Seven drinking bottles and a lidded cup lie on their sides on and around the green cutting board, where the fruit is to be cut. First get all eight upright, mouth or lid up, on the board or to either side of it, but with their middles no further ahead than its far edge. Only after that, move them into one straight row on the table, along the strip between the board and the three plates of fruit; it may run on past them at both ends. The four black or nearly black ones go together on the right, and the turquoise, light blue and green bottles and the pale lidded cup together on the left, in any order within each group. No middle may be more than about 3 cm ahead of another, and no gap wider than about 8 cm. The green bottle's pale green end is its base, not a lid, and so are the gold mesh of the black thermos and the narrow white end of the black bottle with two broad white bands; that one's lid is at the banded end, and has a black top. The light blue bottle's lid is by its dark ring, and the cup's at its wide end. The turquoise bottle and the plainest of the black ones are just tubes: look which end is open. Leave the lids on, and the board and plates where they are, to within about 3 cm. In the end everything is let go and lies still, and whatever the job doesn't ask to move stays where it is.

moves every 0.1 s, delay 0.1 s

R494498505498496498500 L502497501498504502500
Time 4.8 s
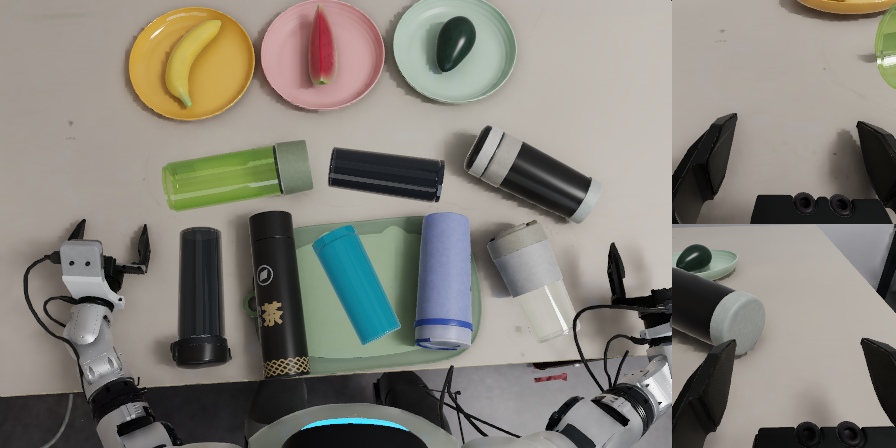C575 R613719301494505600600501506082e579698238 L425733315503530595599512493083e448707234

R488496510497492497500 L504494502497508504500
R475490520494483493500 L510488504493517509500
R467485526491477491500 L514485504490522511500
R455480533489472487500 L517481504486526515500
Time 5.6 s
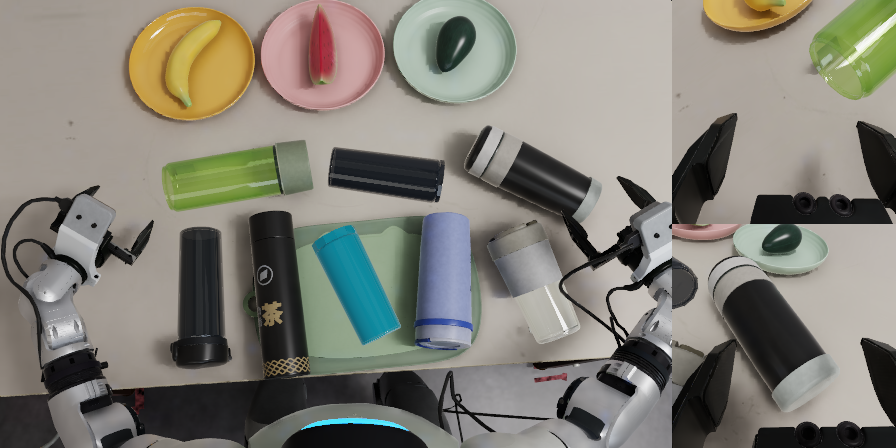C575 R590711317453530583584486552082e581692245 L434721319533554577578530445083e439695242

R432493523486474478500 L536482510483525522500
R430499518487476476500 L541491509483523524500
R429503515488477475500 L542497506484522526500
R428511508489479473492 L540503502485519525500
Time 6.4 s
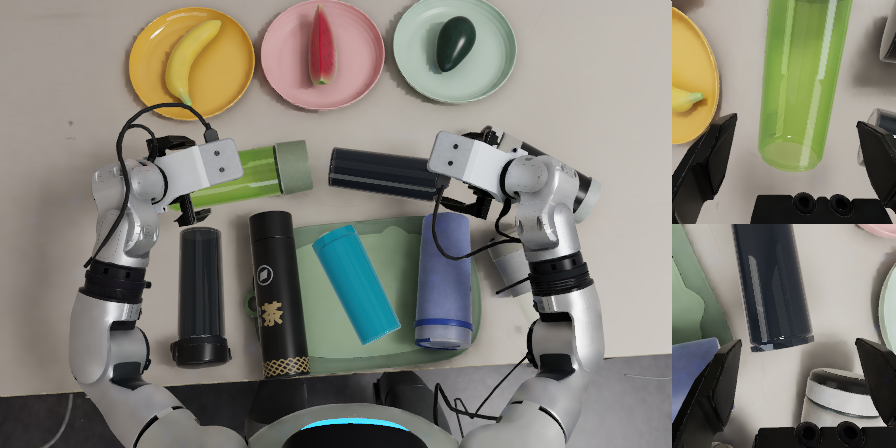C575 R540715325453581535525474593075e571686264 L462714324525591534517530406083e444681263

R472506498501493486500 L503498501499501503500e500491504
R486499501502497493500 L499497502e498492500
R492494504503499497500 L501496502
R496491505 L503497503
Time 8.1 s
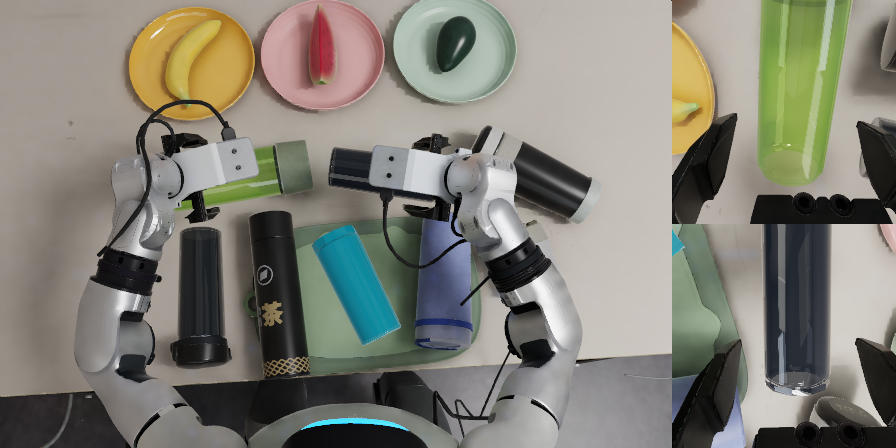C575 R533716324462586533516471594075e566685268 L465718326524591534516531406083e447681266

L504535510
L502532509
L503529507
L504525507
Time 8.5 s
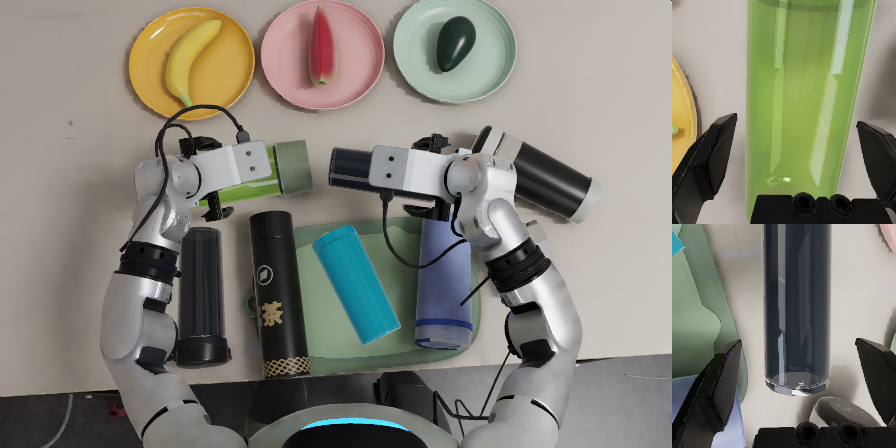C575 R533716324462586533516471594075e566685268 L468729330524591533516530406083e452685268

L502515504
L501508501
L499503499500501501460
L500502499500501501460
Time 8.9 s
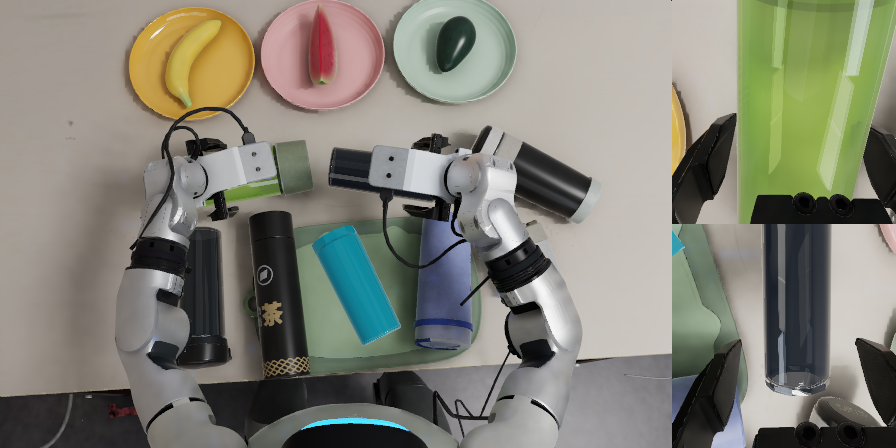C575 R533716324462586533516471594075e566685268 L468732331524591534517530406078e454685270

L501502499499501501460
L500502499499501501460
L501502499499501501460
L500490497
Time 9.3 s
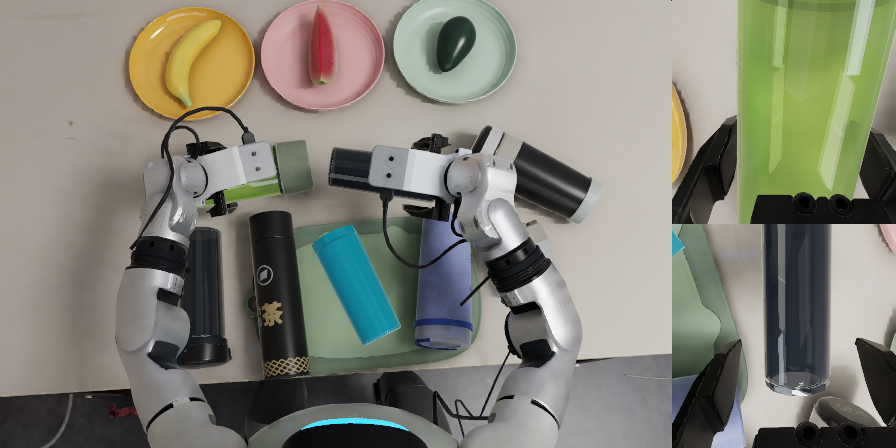C575 R533716324462586533516471594075e566685268 L468732331523591533516530406072e454685270

L499478496
L499469496
L500466498
L502475501
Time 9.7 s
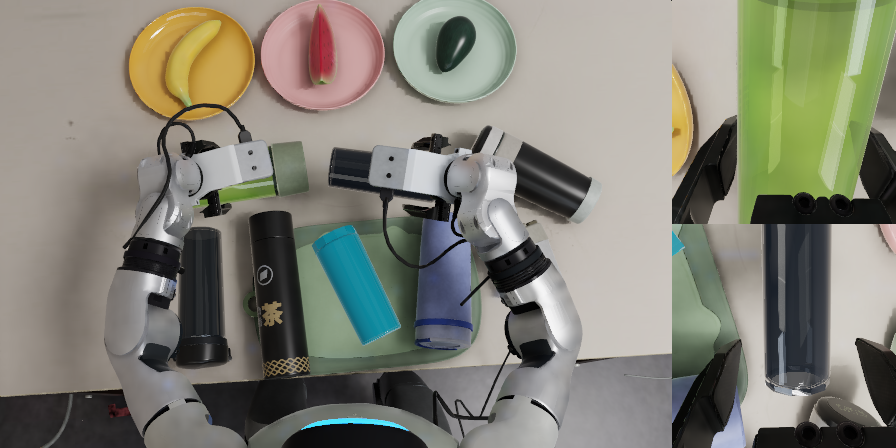C575 R533716324462586533516471594075e566685268 L466725329521593531515529405072e452684269

L503486502
L503494502
L502494502
L502494502
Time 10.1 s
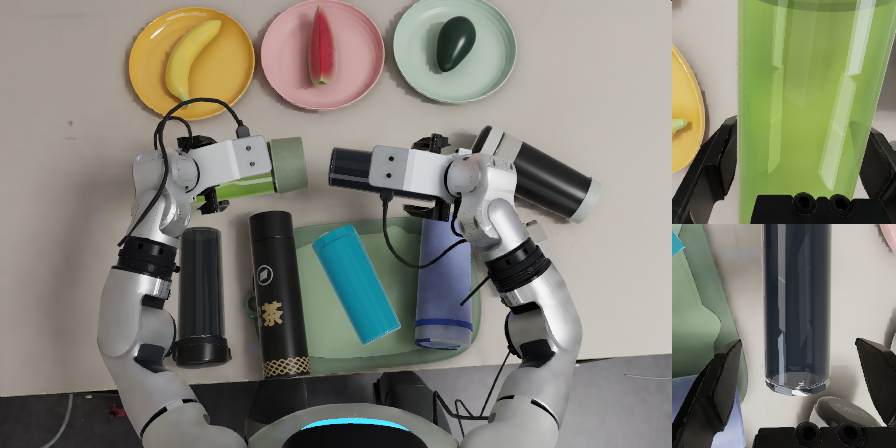C575 R533716324462586533516471594075e566685268 L466723329521592532515529405072e451682269

L502494503
L501496502
L500497502
hold
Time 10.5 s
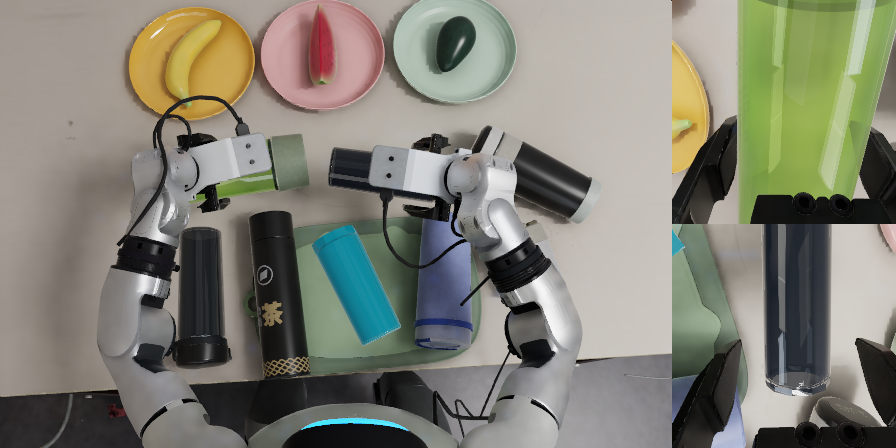C575 R533717324462586533516471594075e566685268 L467722329523592532515530406072e450682269

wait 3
L491497499502500505490
L482495498503501510490
L464489496505501520490
L452488494506501527490
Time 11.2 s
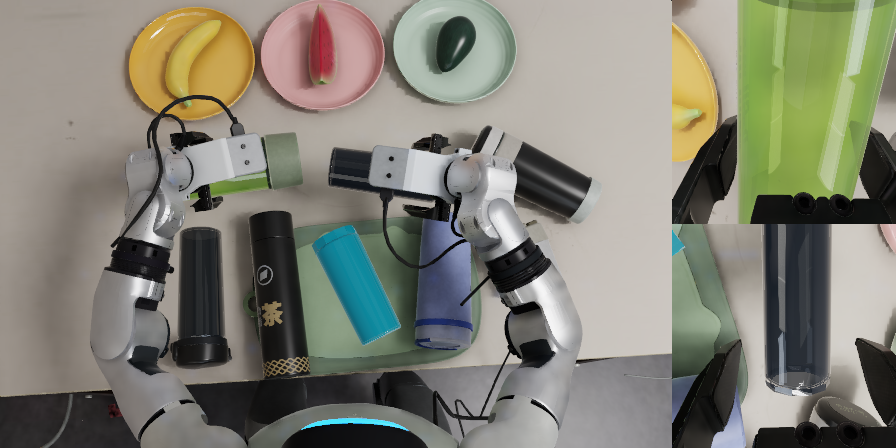C575 R533717324462586533516471594075e566685268 L462719329515592536512535407072e448680267

L441483491507500533490
L440481490508501536490
L438479487508501538490
L439478486507501538490
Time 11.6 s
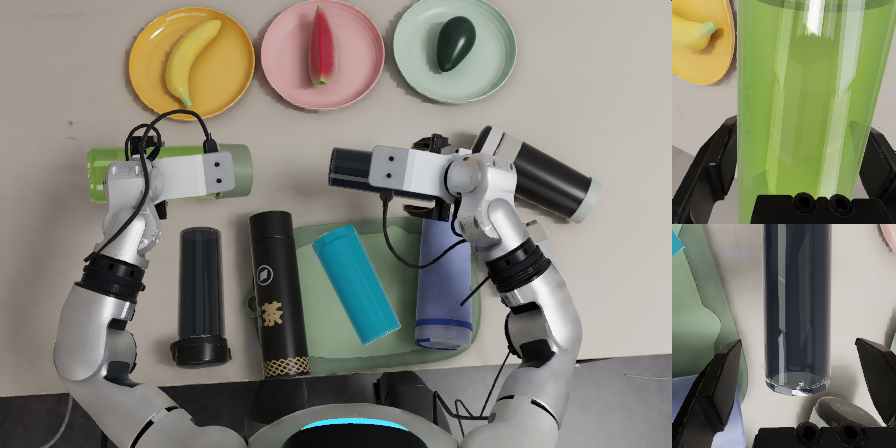C575 R533717324462586533516471594075e566685268 L443713326483588543497544410072e441676262

L442477482506501538490
L445478480505502538490
L446480475502503539490
L449482474500505539490
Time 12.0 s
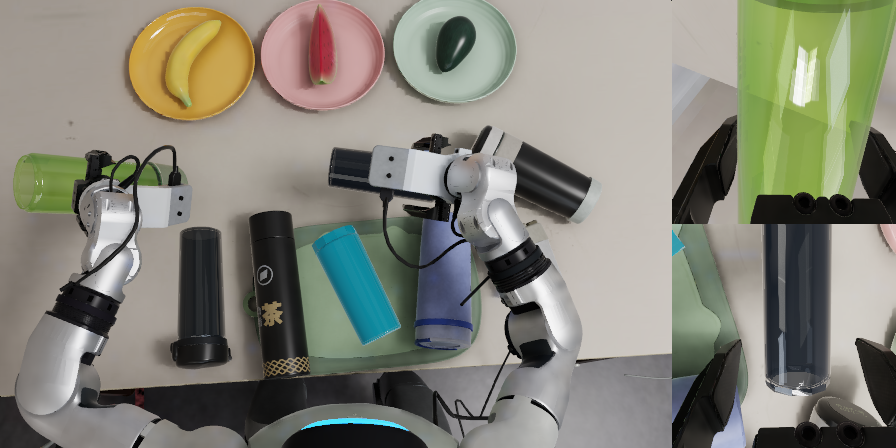C575 R533717324462586533516471594075e566685268 L420705318444567549473541413072e434671252

L454487471496507538490
L456491468493507537490
L464496471491508533490
L469498474492508530490
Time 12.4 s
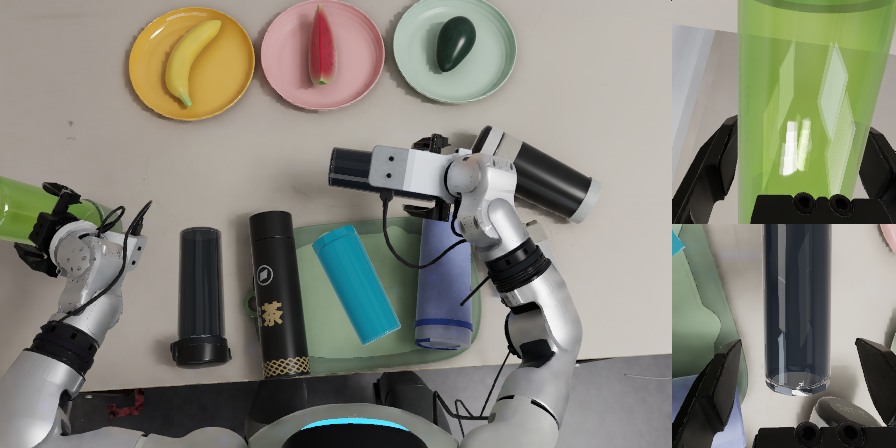C575 R533717324462586533516471594075e566685268 L405703307425544550452517414072e431667243

L478504481494507523490
L484509486496506517490
L490512492498503511490
L491514495499501507490
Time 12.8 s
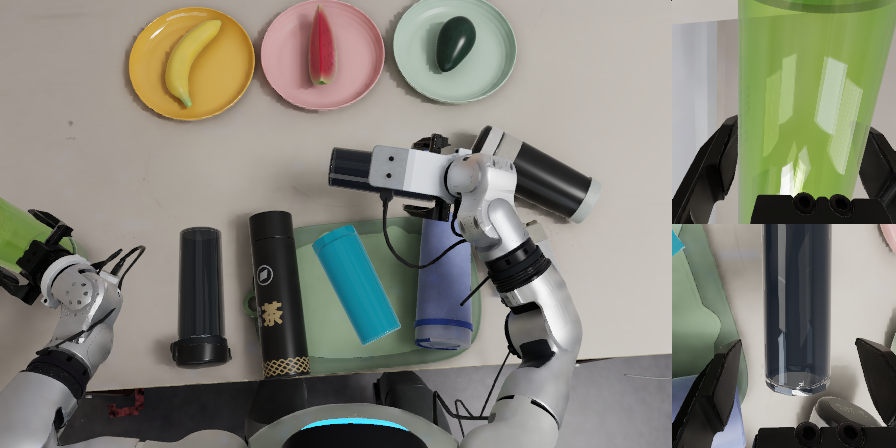C575 R533717324462586533516471594075e566685268 L401706302423532554443502418072e430667240

L494509496500500504490
L493505495499499503490
L495505494497499503490
L495505494497499502490
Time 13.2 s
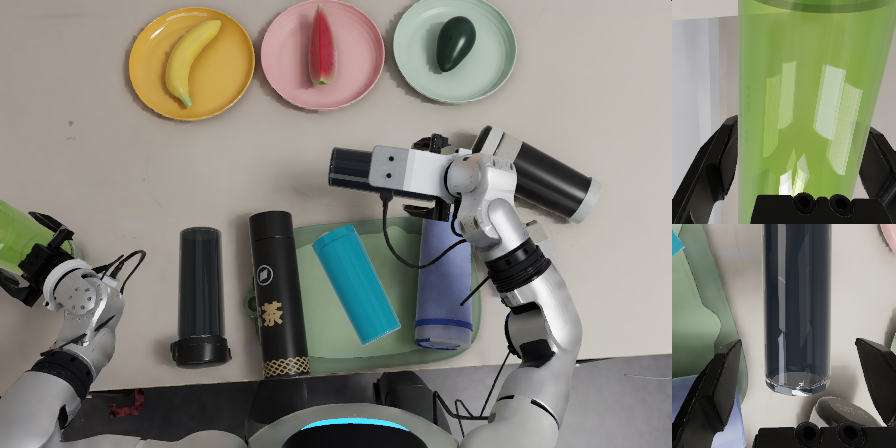C575 R533717324462586533516471594075e566685268 L400707303422530556442502418072e430669240

L496505494497500502490
L496505494498500502490
L496505494497499502490
L497504496
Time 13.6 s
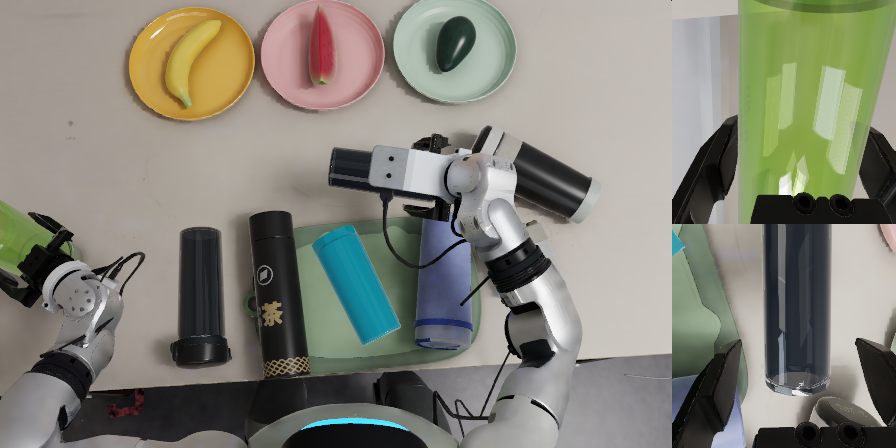C575 R533717324462586533516471594075e566685268 L400707302422528556442501419072e430669240

L498504497
L500504498
L500504498
L500503498
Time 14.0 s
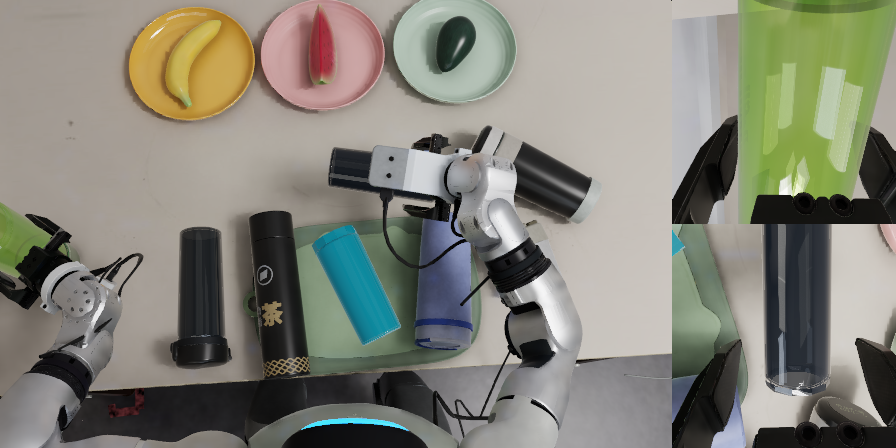C575 R533717324462586533516471594075e566685268 L399707302422528555442500418072e430669240

R501500503499501502500 L500503499499500499514
R501501505499503503500 L500503499499500500511
R498505504499501502500 L500502499499500500510
R492507502501498499500 L500493503504500500500
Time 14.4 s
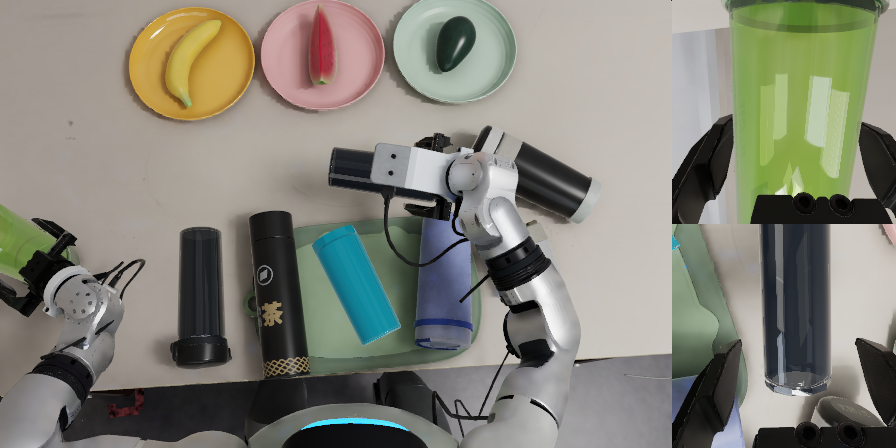C575 R533718325461586533518472594075e565686268 L399711301422531553443497418082e430669240

R494505501501498498500 L509489498504501500500
R497503500 L518487491503501500500
L532487484
L539486480500501499500
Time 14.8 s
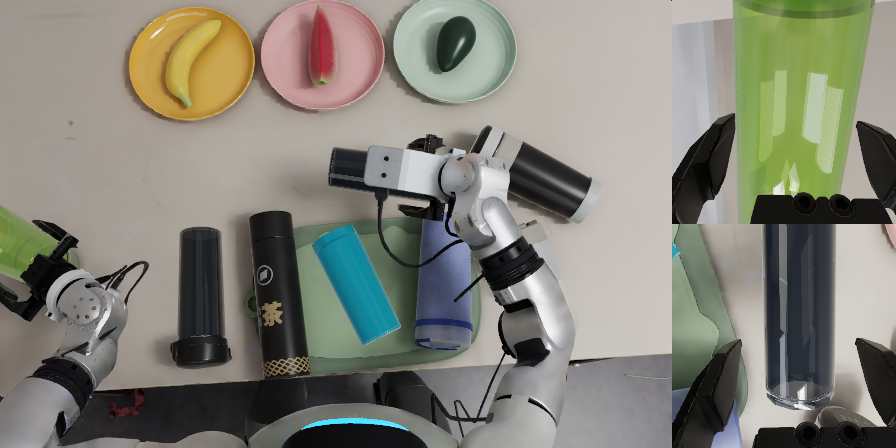C575 R531719325461586533516471594075e564686269 L402707298421529554444499417082e430667239

L538491487498502494500
L532494496496502491500
L537500507492504483500
L545503512489507478500
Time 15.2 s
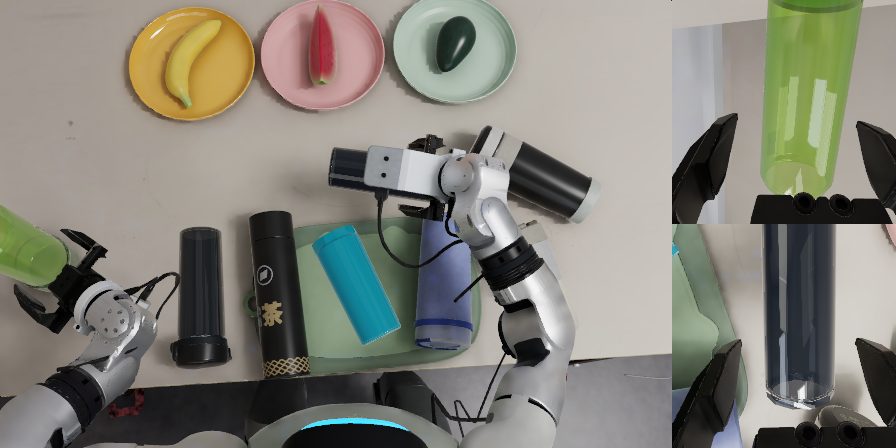C575 R531719325462586533516471594075e564686269 L414703295424535554442501418082e430663237

L559508516485513473500
L567512516483517470500
L576515515481521469500
L578515511481522469500
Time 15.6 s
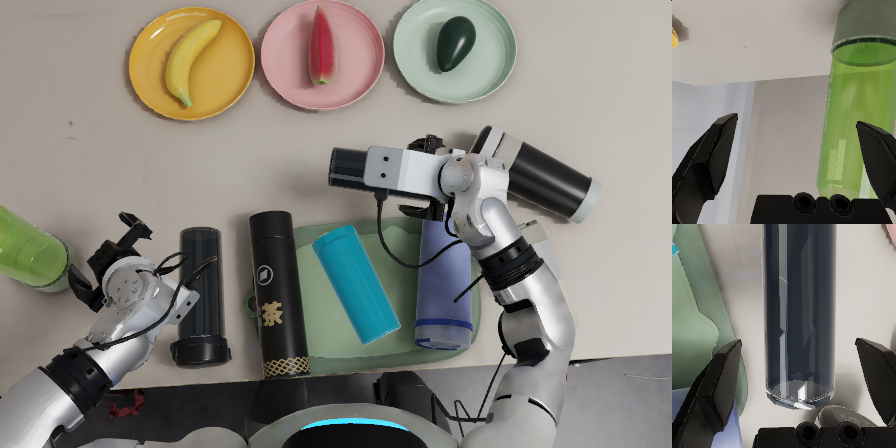C575 R531719325462586533516471594075e564686269 L437705302453568556430510429082e431663242

L578513506480522470500
L577510501479522471500
L579508497478522472500
L578505494477521473500
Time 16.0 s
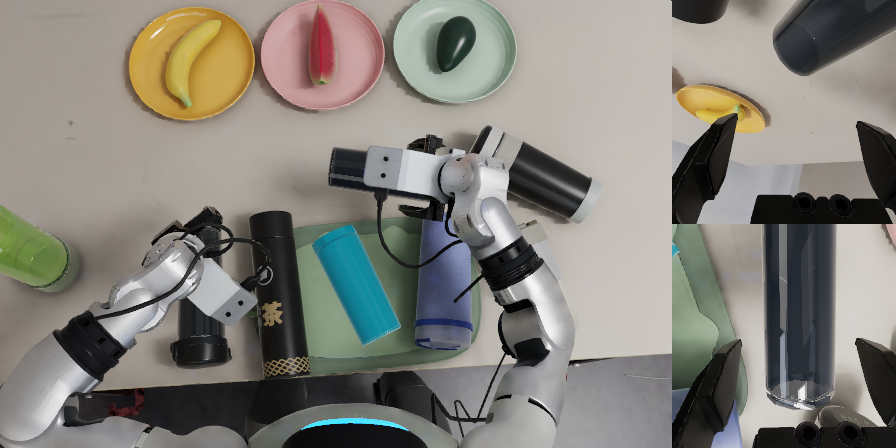C575 R531719325462586533516471594075e564686269 L464710304494590543419521445082e435668252

L580505490475521475496
L579505487474520477500
L574509484474518481500
L567511483474515484500
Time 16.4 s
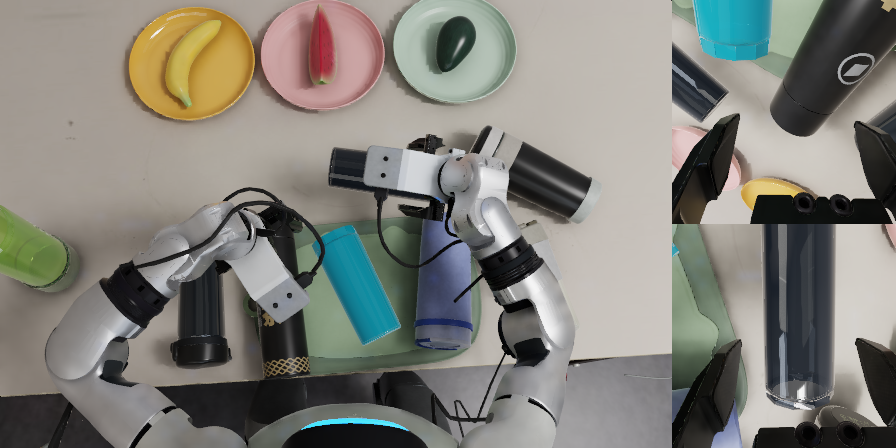C575 R531719325462586533516471594075e564686269 L492713300528595511414530458079e444674265

L549510486481511489500e531503523
L535508490486507493500e523497515
L516504494493504496500
L512500495496503497500
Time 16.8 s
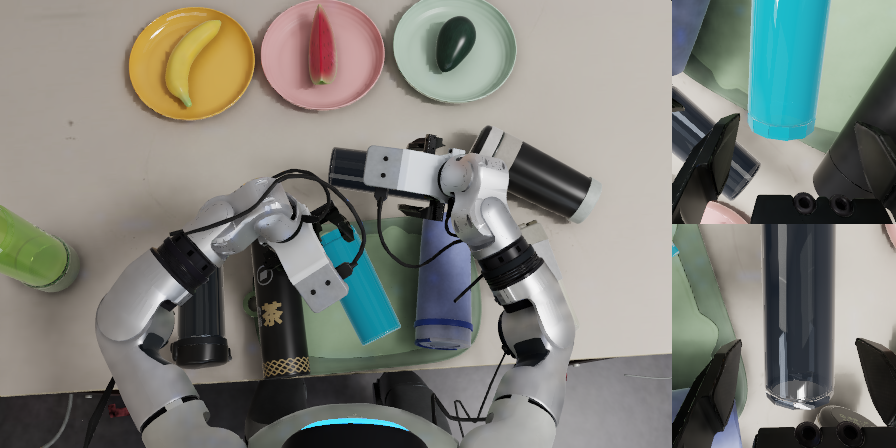C575 R531719325462586533516471594075e564686269 L505717296536593490413529460079e453676272

L505496498
L505495499
L506494499
L506494499
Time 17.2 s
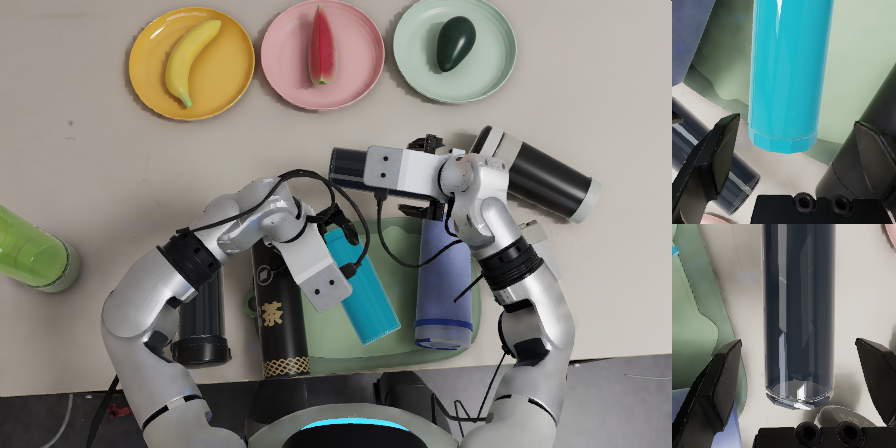C575 R531719325462586533516471594075e564686269 L505717296536593489413529459079e454676272

L504496499
L503498499
L502498499
hold
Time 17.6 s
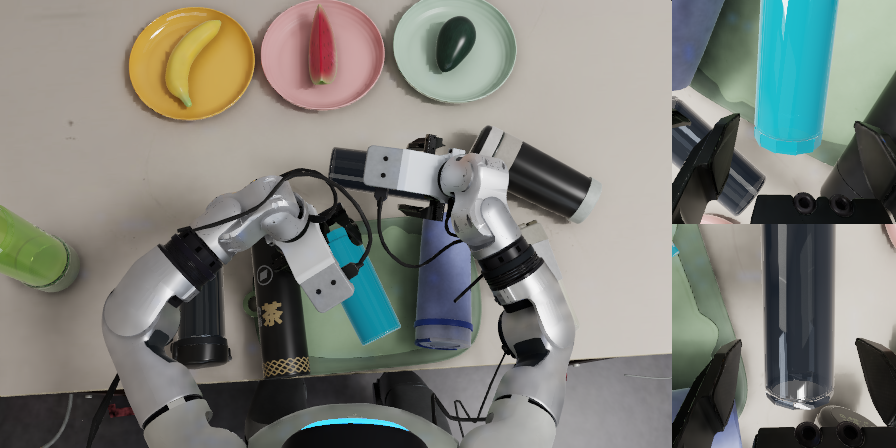C575 R531719325462586533516471594075e564686269 L506716296537592489413530460079e454676273

hold
hold
hold
R497507504
R494515507
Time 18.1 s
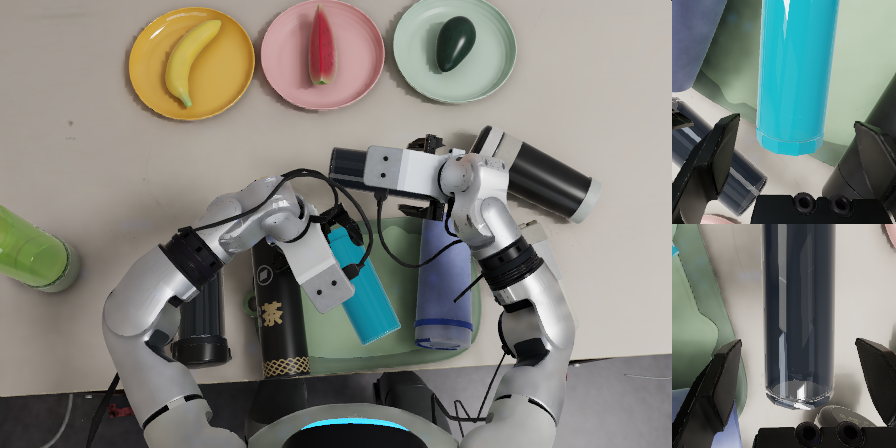C575 R531719325461586533516471594075e563686269 L506716296537592489413530461079e454676273

R493522510
R494523511
R494523510
R495523510
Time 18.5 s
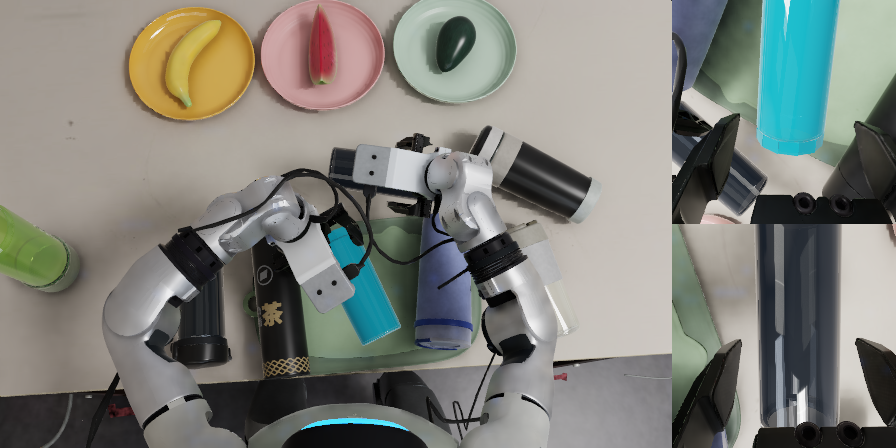C575 R527726329461586533516471594075e558687270 L506716296537592489413530461079e454676273

R495522508
R496520507
R499513504
R502507501
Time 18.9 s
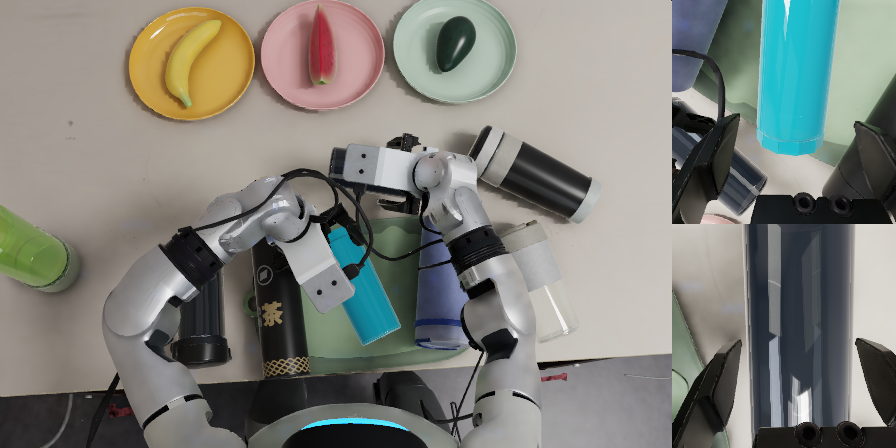C575 R525733332461586533516471594075e554687272 L506716296537592489413530461079e454676273

R502503500500500499460
R501501499500500499460
R500502499500500499460
R500501499500500499460
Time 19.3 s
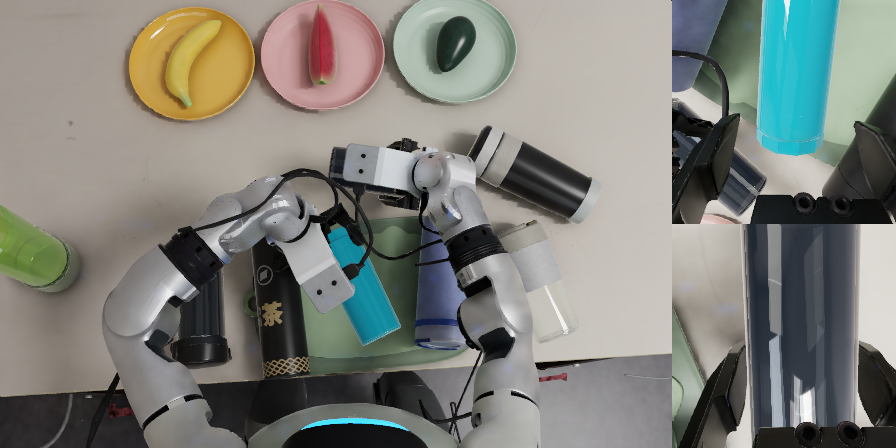C575 R525733332462586534516471594062e553687272 L506716296537592489413530461079e454676273

R500502499500500500460
R502490497
R504478496
R503469495
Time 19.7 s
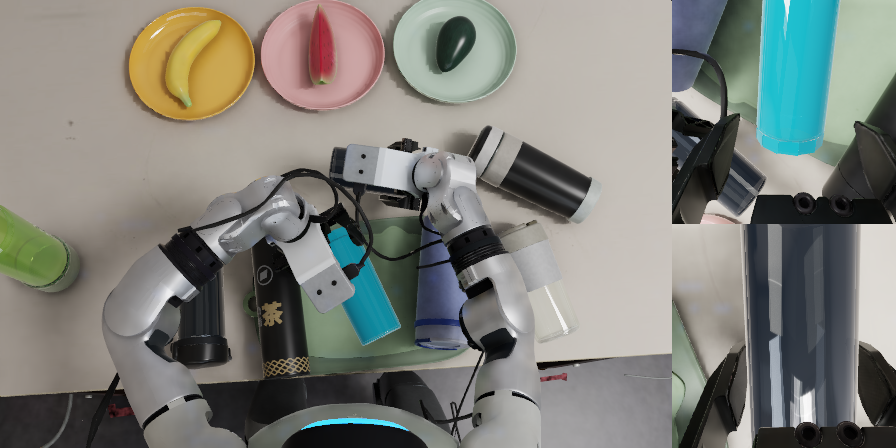C575 R527730331463587534516471594062e555687272 L506716296537592489413530461079e454676273

R502469496
R500478498
R498487501
R497493502
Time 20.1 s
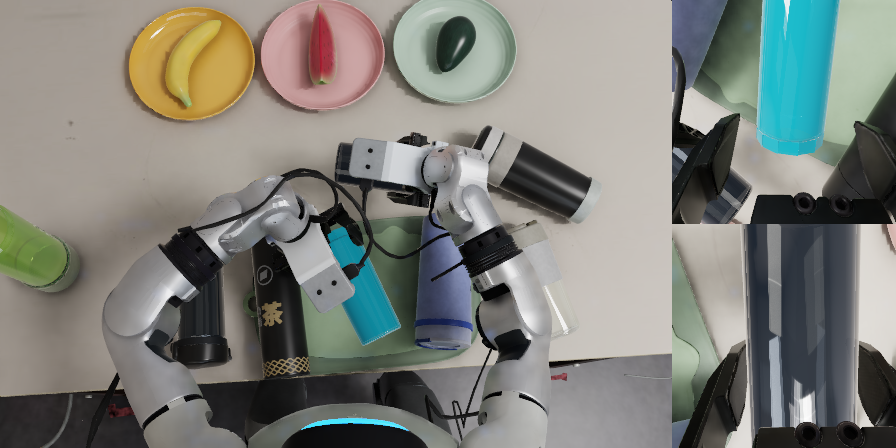C575 R527724330463587533516471594062e558686272 L506716296537592489413530461079e454676273

R499494502
R499495502
R499495502
R499496502
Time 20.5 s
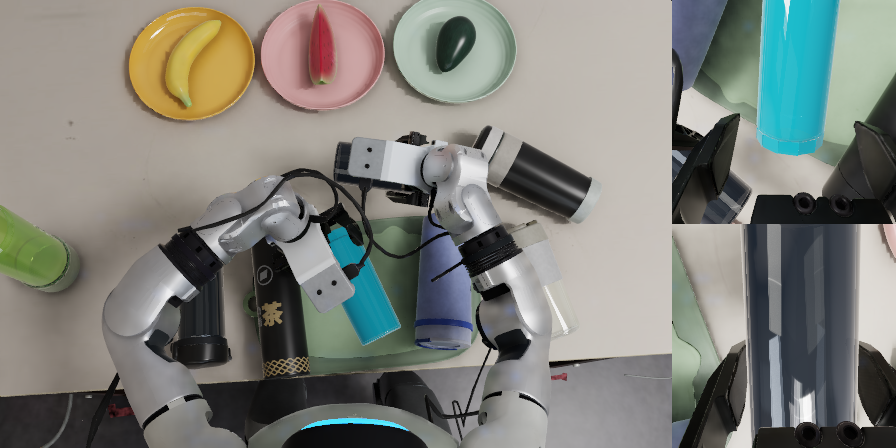C575 R527723330463587533516471594062e558685272 L506716296537592489413530461079e454676273

R500498501
hold
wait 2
R507495501504498497490
R514489502508496494490
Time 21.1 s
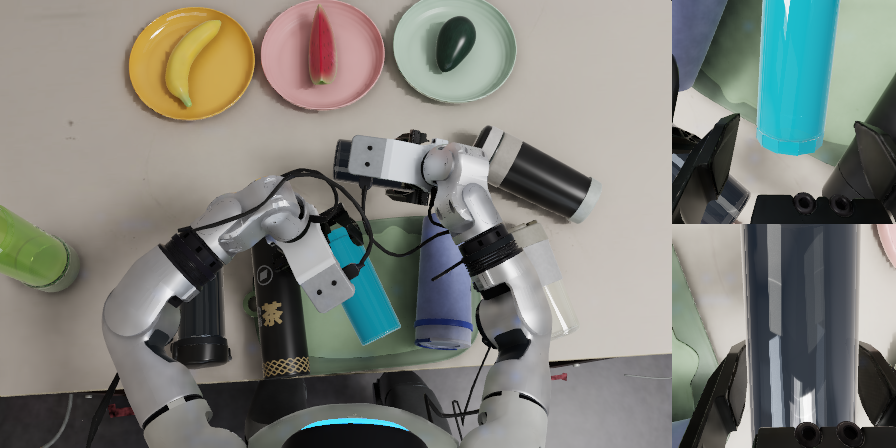C575 R527722330463586534516470594062e559685271 L506716296537592489413530461079e454676273

R526482502516492489490
R535480501522489484490
R540477501528487481490
R539475501531486479490
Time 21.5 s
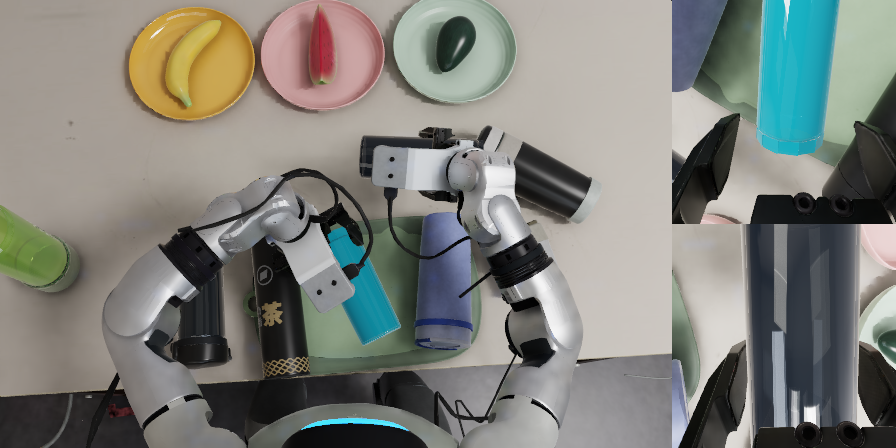C575 R541715331473582551500447585062e569684266 L506716296537592489413530461079e454676273

R537475498532486479490
R538474497532486479490
R541473495532487478490
R543472493532488478490
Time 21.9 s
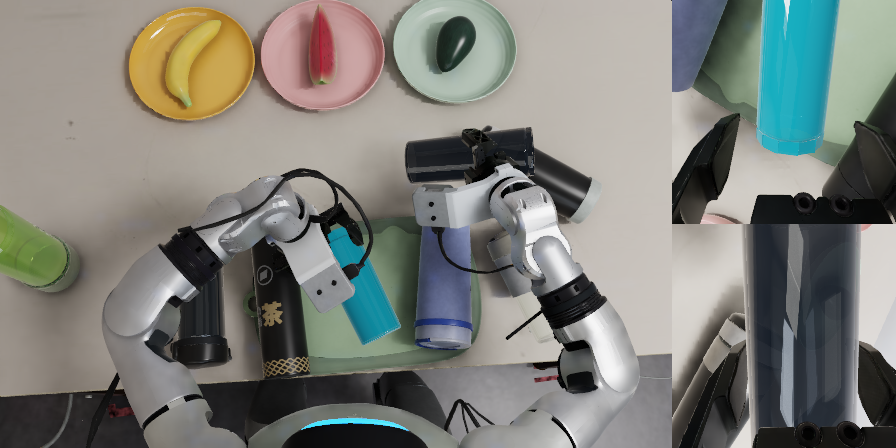C575 R556708330483564575472424559062e581682253 L506716296537592489413530461079e454676273

R545472489531489477490
R545471487529488476490
R545472485526488475490
R544475483523488475490
